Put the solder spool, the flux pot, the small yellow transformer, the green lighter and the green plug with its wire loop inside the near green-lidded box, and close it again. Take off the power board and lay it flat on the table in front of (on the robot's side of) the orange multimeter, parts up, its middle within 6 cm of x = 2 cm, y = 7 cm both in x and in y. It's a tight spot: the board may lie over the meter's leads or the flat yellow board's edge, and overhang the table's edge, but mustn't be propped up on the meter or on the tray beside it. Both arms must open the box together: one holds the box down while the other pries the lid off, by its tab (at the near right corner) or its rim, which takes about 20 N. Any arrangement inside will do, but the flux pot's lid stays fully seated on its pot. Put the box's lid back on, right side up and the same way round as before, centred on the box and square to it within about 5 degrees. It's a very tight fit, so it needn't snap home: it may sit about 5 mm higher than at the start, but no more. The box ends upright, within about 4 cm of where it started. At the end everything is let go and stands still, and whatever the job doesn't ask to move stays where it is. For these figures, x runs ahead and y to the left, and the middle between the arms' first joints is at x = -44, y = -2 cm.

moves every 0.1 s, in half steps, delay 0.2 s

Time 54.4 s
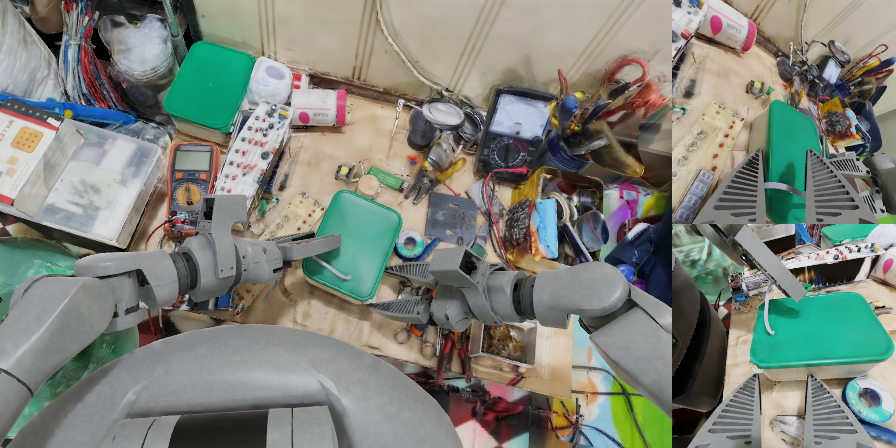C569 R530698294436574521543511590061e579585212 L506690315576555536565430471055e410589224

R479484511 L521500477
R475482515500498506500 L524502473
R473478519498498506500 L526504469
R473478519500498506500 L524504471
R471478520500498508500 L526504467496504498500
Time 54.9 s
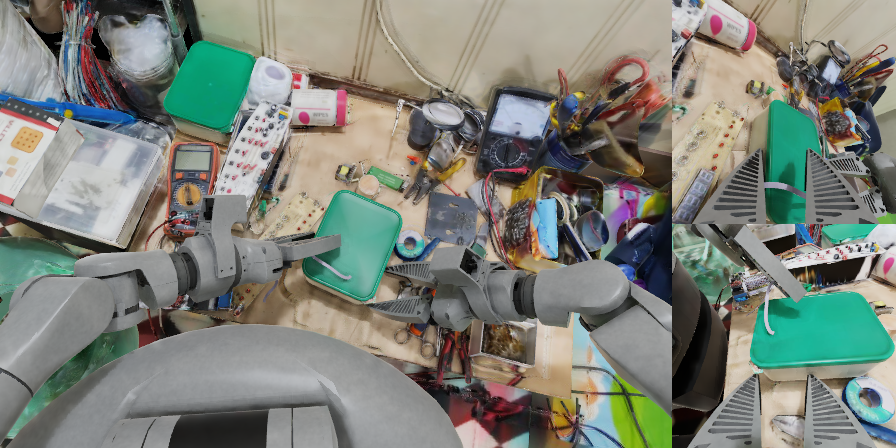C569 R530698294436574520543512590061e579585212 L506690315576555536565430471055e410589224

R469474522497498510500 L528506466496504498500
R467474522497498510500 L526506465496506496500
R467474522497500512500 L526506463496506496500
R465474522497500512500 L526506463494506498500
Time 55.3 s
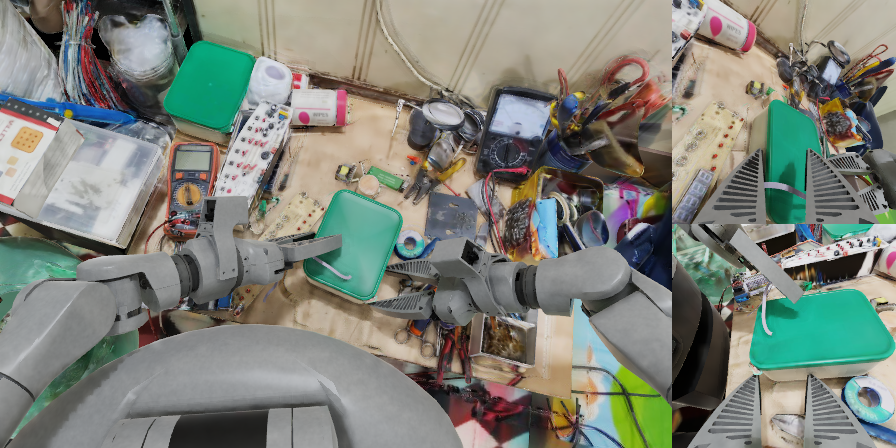C569 R531697295436575516542517589061e577585216 L506690315575555537565430470055e411590223

R465474522495500512500 L526506463494506498500
R465474522495500512500 L526506463494506498500
R465474522495500512500 L526506463494506496500
R465474522495500514500 L526506463494506496500
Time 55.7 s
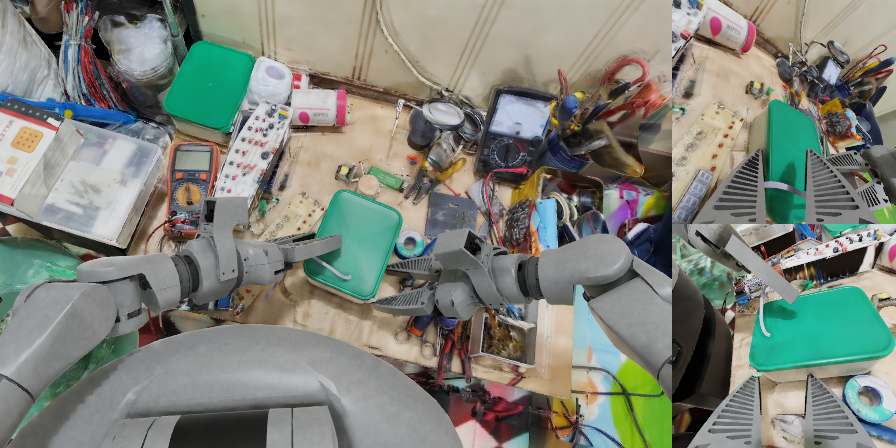C569 R531697295434574512541523588061e572586221 L506690315575555537565430470055e411590223

R465474522495500512500 L526506463494506496500
R465474524495500510500 L526506465494506498500
R465472524494498506500 L526506465494506498500
R465472524494496504500 L526506465494506498500
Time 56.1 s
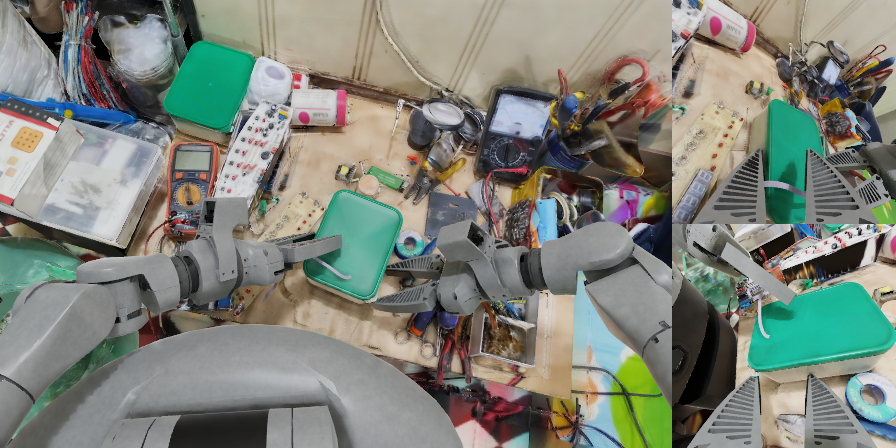C569 R531696295432573507541531586062e566586228 L506690315575554537565430470055e410590223

R465472522492496502500 L526506465494506498500
R463472522492498502500 L526506465494506496500
R467476522 L524504467494506496500
R469480518502500506500e493496512 L524502469494506498500
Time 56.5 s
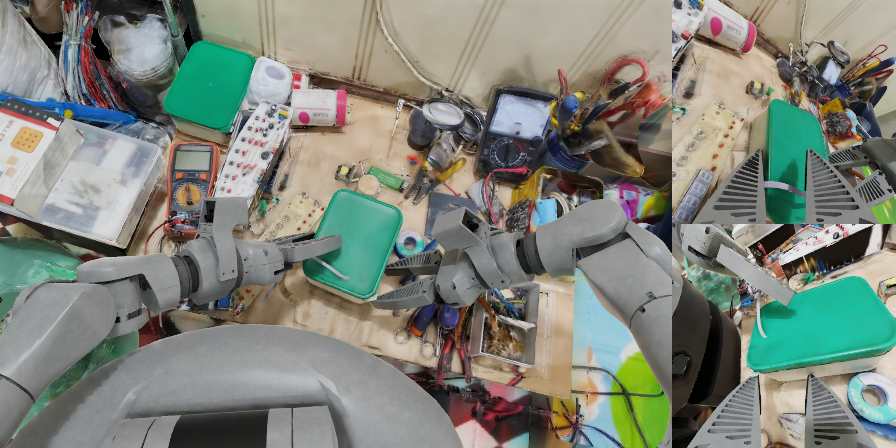C569 R530695295435576499541536584062e562585233 L506690315575554537565430470055e410590223

R471484516504500506500 L524502473494506498500
R473486515504500506500 L521500475494506496500
R475486511504500506500 L521498477496506496500
R477488511504500506500 L521498477496504498500
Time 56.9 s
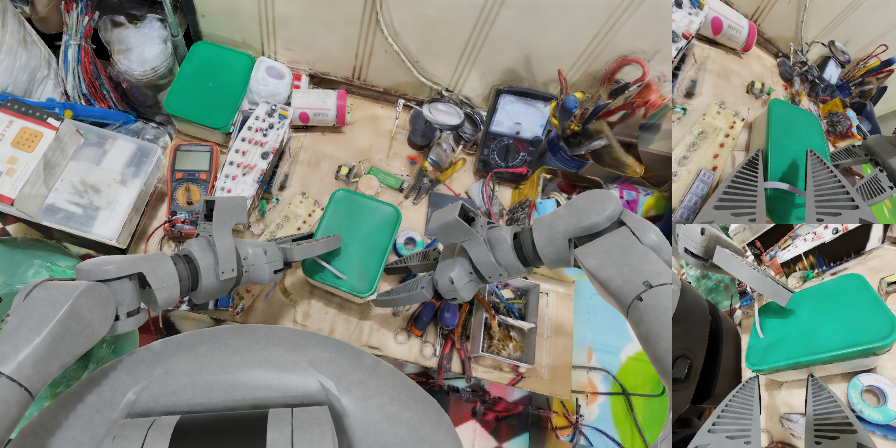C569 R530694296436576497541538583062e562584234 L506690315575555536565430470055e410590223

R477488511504500506500e498496506 L521498477496504498500
R475486513504500506500 L519498479496504496500
R475484515504500506500 L519498481496504496500
R475484515504500506500 L519498481496504496500
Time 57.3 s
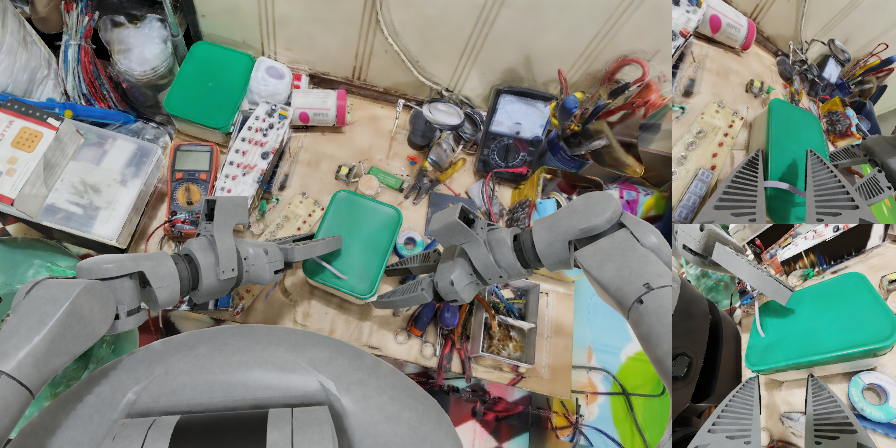C569 R530695295436577497541537583062e562584234 L506690315575555536565430470055e411590224

R475486515502500506500 L519498481496504496500
R475486515502502506500e493496510 L521498479
R475484515504500506500e500498504 L519498481
R475484515504500506500 L519498481
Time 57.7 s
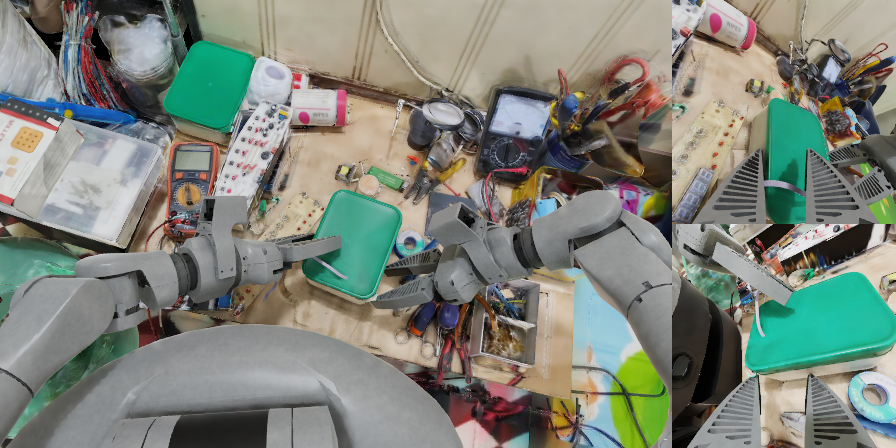C569 R530695295436577497541538583062e562584234 L506690315576555535565430471055e411589224

R473486511504500508500 L519498481
R473488509502500508500 L519498481
R473486511504500506500 L519498481
R475484515504500506500e510496499 L519498481
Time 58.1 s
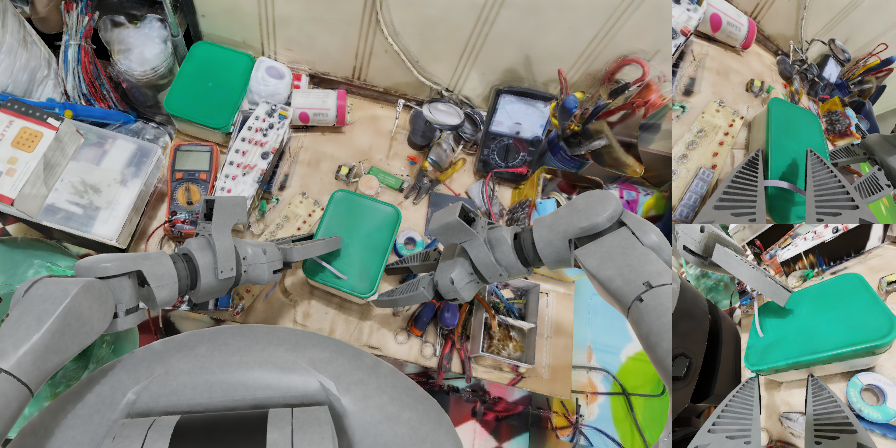C569 R531695295436576497541538583062e562584234 L506691315576555535565430471055e411589224

R475484513504500506500e502496504 L521498481
R477484517504500506500 L521498481
R473486511502500508500e496498506 L521496481
R473486509502500506500 L521496481
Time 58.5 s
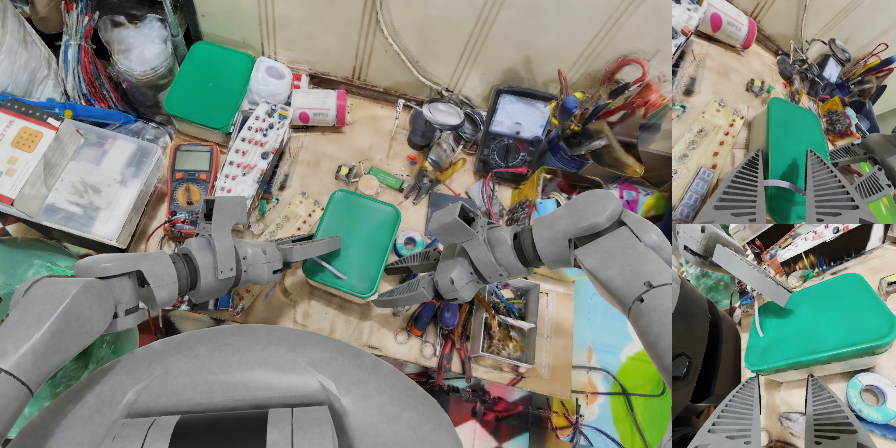C569 R531695296436577498541537583062e563584234 L506691315576555535565430471055e411589224

R478480527506500504500 L521496481
R479482523506502506500e492500506 L519498481
R475484517504502508500e484504505 L519498481
R470490502502500508500 L521498481
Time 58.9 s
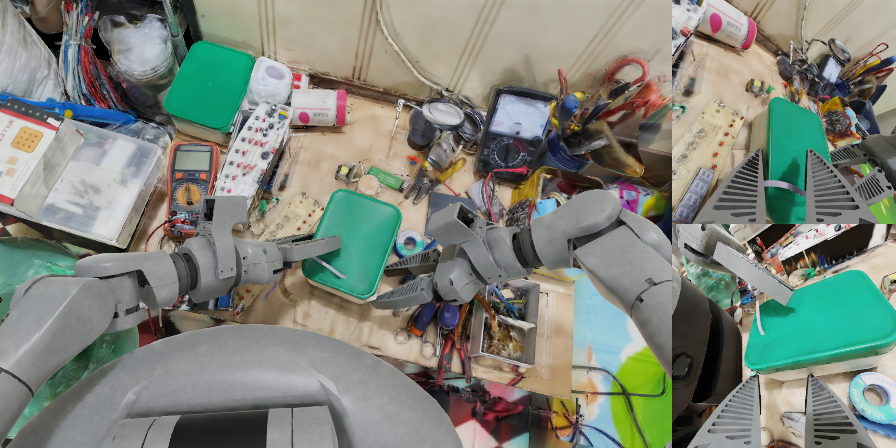C569 R531694296436577497541537583062e564583234 L506691315576555535565430471055e411589224

R473488509502498506500 L521494483
R475484515504500506500 L521494483
R475484515504500506500e502498500 L521494483
R475484513504500506500 L521494483
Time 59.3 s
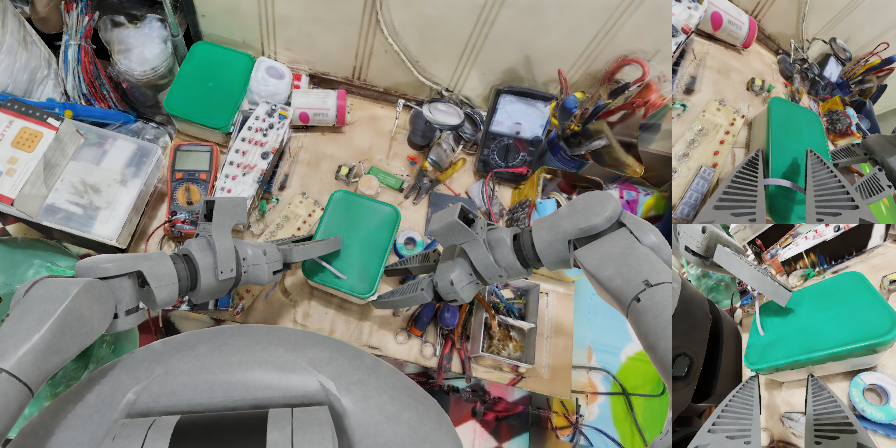C569 R530695295436577497541538583062e562584235 L506691315576555535565430471055e411589224

R475486513504500506500 L521496483
R475486513504500506500 L521496481
R475486515504502506500 L521494483
R475486515504502506500 L521494483
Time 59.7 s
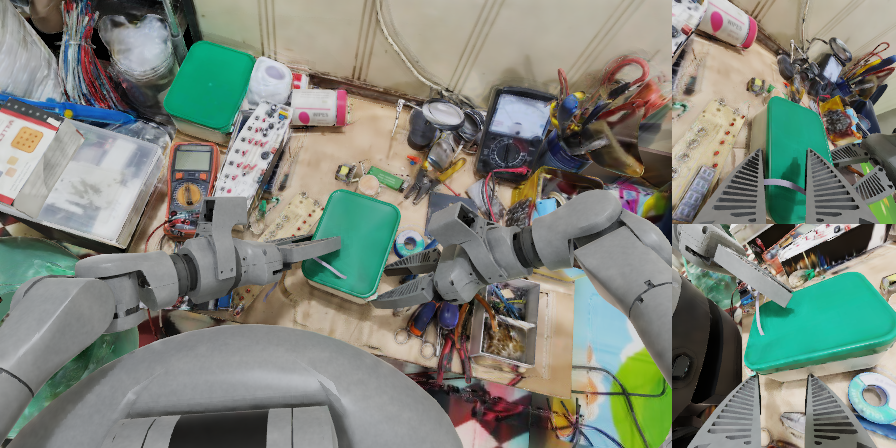C569 R530695295436577497541537583062e563584234 L506691315576555535565430471055e411589224

R475486513502500508500e487500509 L521494483
R475484515502500508500e483500511 L521494483
R480478531506500504500e494498508 L521494483
R478480529506502506500e500502498 L519496483
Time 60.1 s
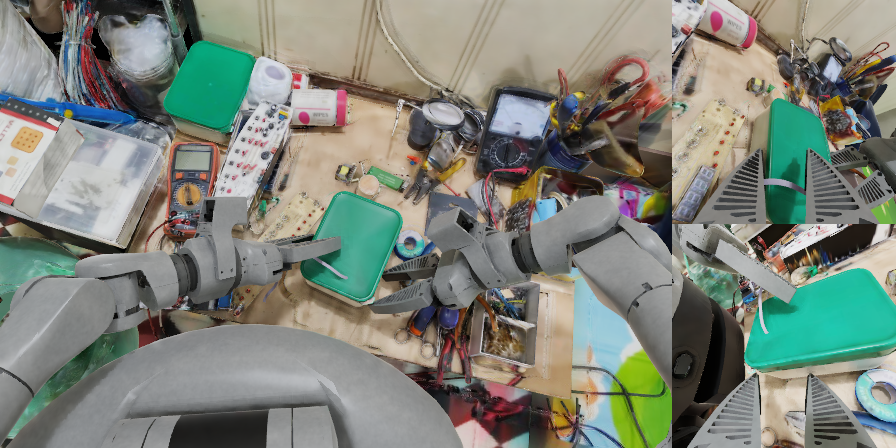C569 R530696293435576496541539583062e563584234 L506691315576555535565430471055e411589224

R477482521506502506500 L519496483
R473488511504500506500 L519496483
R475486509502500506500e492506498 L521494483
R475486511502500506500e486506501 L521494483
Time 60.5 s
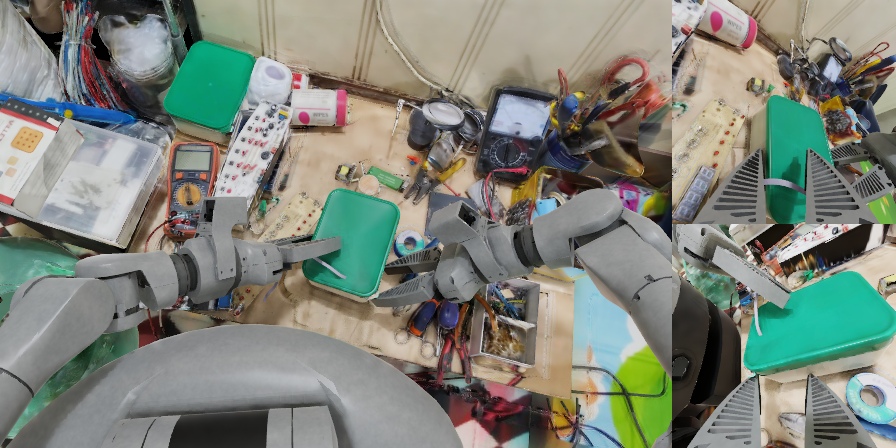C569 R530695296436577497541537583062e563583235 L506691315576555535565430471055e411589224

R470492500502500508500 L521496483
R472490502502500508500 L521496483
R474488507502500506500 L521494483
R473486511502500506500 L521492485
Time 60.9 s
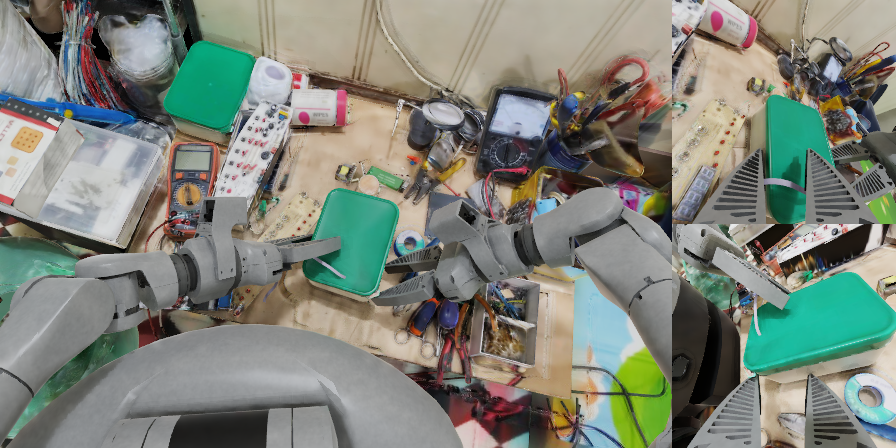C569 R531694296436577498541537583062e562583235 L506691314576555535565430471055e411589224

R475486511504500506500 L521492485
R475488511504500506500 L521492483
R475488511502500506500e494502502 L521494483
R473486511502502508500 L521496483
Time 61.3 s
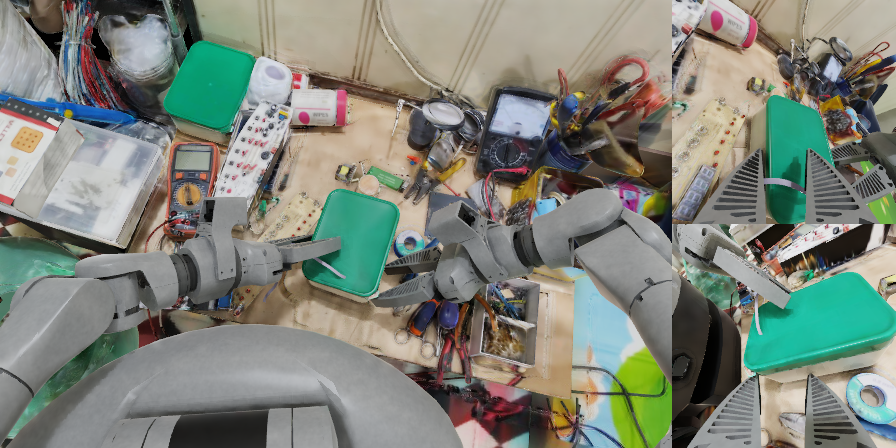C569 R530694296436577497541537583062e563583235 L506691315576555535565430471055e411589224

R475484515504500508500 L519496483
R475484515504500506500 L521494485
R475484515504500506500e504500498 L521494485
R475484515504500506500 L521494485
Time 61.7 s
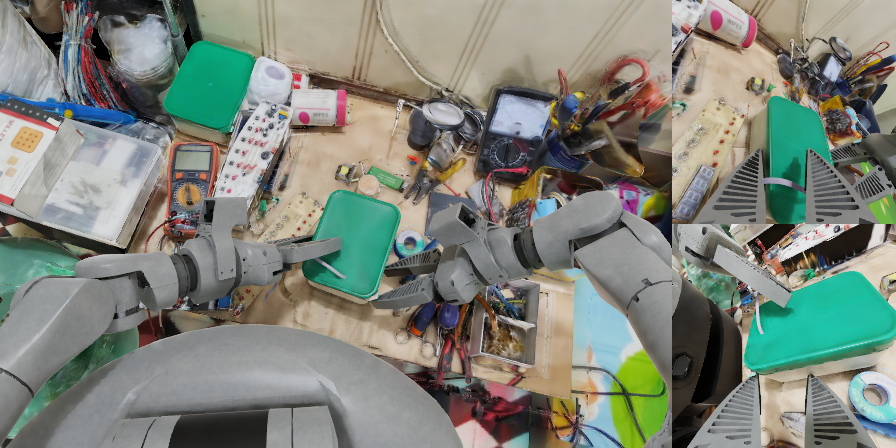C569 R530695295435576497541538583062e562583235 L506691314576555535565430471055e411589224

R475486513504502506500 L521494483
R475486515504502506500 L521494483
R475486513504502506500e490502503 L521494483
R475486515502502506500e484502507 L521494483
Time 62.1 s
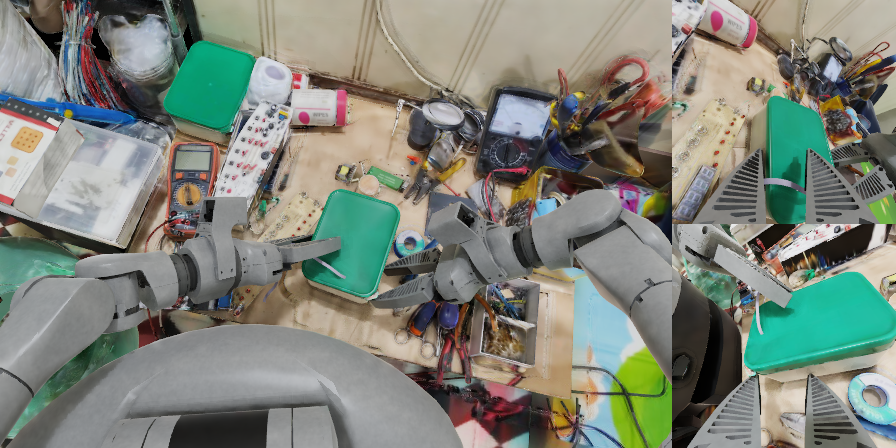C569 R530695295436577497541537583062e563583234 L506691315576555535565430471055e411589224

R468494496500500508500e490500505 L521494483
R473486509502498508500 L521494483
R477482517504500508500 L519496483
R475484517504500506500e506496500 L519496483
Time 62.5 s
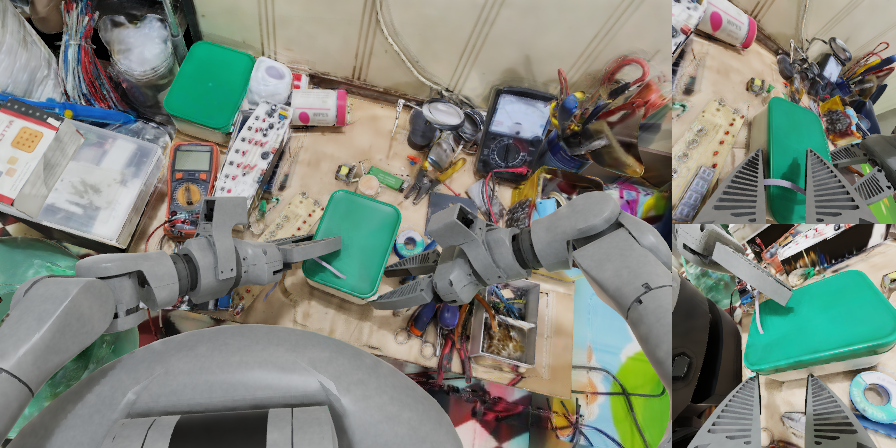C569 R530695295436577497541538583062e562584234 L506691315576555535565430471055e411589224

R475484515504500506500e516498495 L519496483
R480478529508500506500 L521494483
R479482523506502506500 L521494483
R475486515504500506500 L521494483
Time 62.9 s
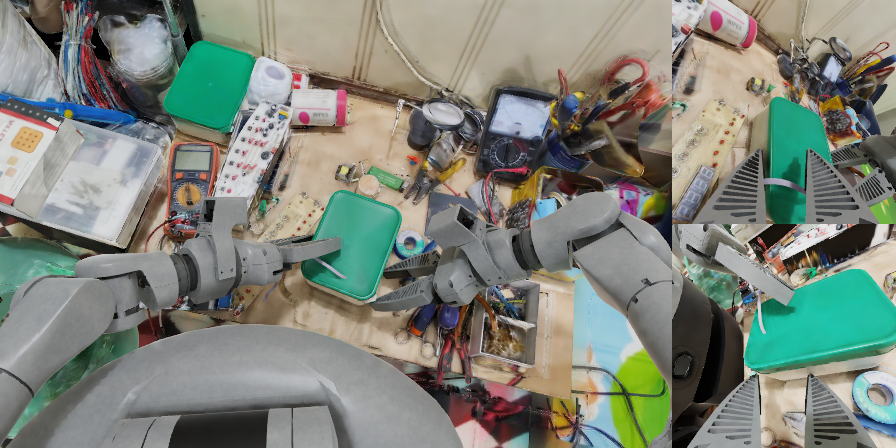C569 R530695295435576497541538583062e562583235 L506691315576555535565430471055e411589224

R475486515504500506500 L519496483
R475486515504500506500 L519496483
R475484515504500506500 L519496483
R475484515504500506500 L519496483
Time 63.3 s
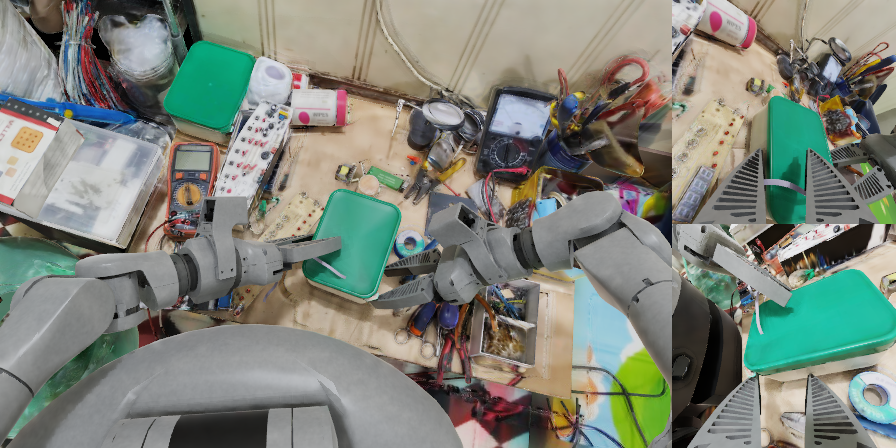C569 R530695295435576497541538583062e562583235 L506691315576555535565430471055e411589224

R475484515504500506500 L519496483
R475486515504500506500 L521494483
R475486515504502506500 L521494483
R475486515504502506500 L521494483
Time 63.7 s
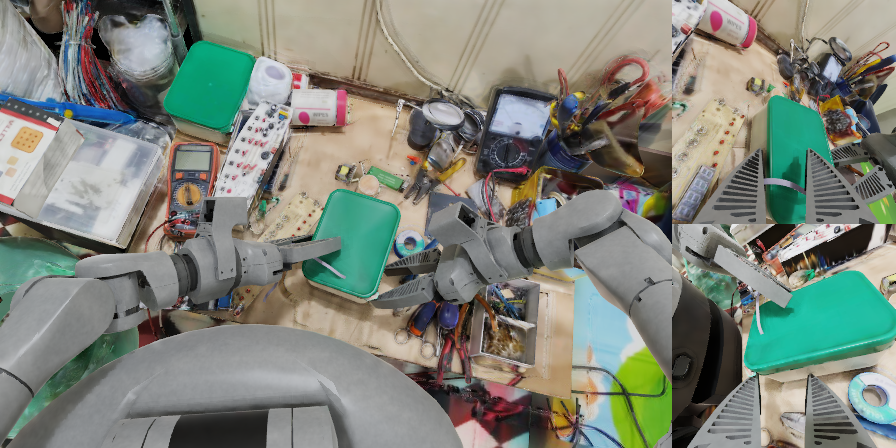C569 R530695295436576497541538583062e563583235 L506691315576555535565430471055e411589224

R475486513502500506500e488502503 L521496483
R475484513502500506500e484504507 L519496483
R473486513504500506500 L519494483
R473486511504502508500 L521494485
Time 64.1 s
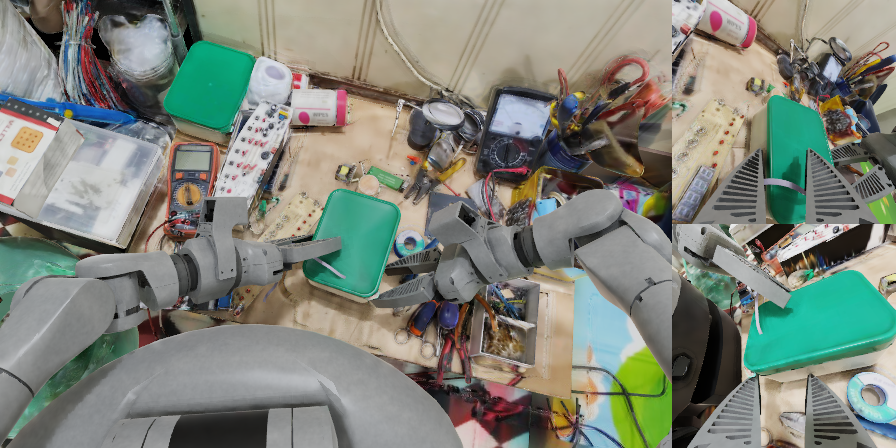C569 R531695296436577497541537583062e563583235 L506691314576555535565430471055e411589224

R475488511504502508500e492502504 L521494483
R475486513502500506500 L521494483
R475488511502500506500 L521492485
R475486513504500506500 L521494483
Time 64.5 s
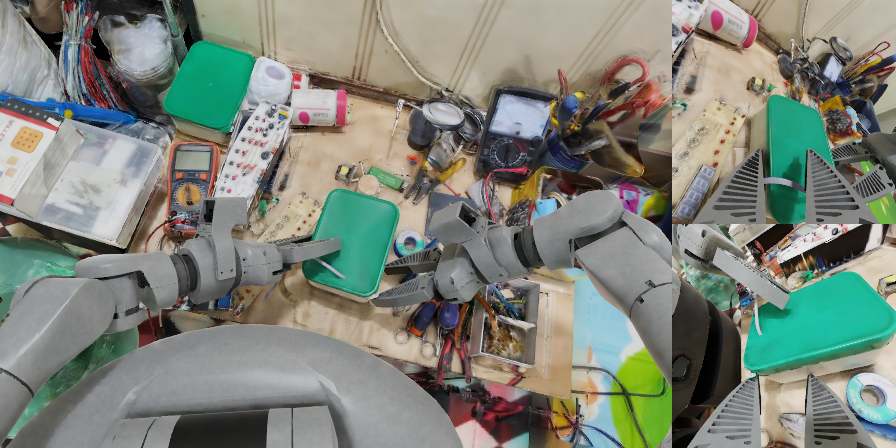C569 R530694296436576498541537583062e563583234 L506691314576555535565430471055e411589224

R475486513504500506500 L521494483
R475486513504500506500 L521494483
R475486513504500506500 L521494483
R475486513504500506500 L521494483
